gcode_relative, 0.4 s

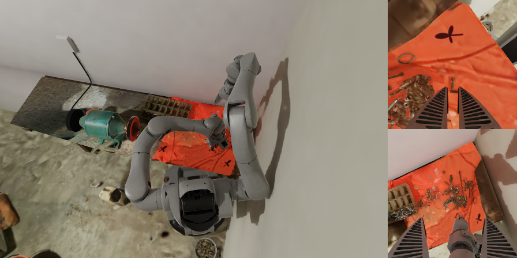R 484 -213 357, 1 6 -100, -67 -74 -5, 119. L 381 -150 52, 0 0 -100, -54 84 0, 21. Camera -183 12 1418, 47 -3 -88, -10 -99 -2

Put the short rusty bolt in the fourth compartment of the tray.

T2 G91 G1 X-2.1 Y-0.3 Z-1.6 A0.0 B-0.1 C0.0 S22.2
